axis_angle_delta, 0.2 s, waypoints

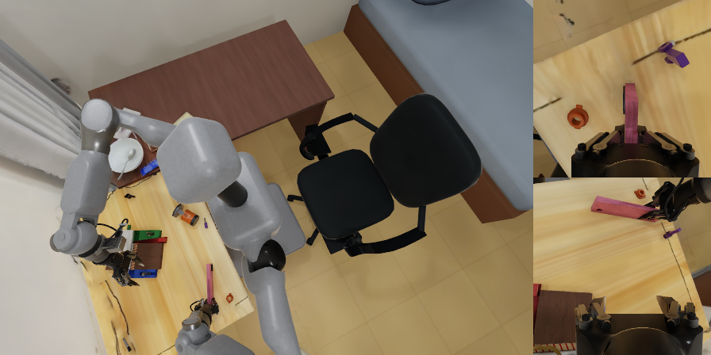R 431 57 180, -6 45 -89, 29 86 42, 72. L 266 249 -5, -9 -25 -96, 95 -33 -1, 13. Camera -7 210 1188, -13 -28 -95, -90 43 0

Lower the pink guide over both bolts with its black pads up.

right position: 0.0 0.0 0.0; rotation: 0.41 -0.74 -0.54 0.1; gripper: 7.2
left position: 0.1 0.2 -0.1; rotation: 0.62 -0.21 0.76 0.1; gripper: 0.0
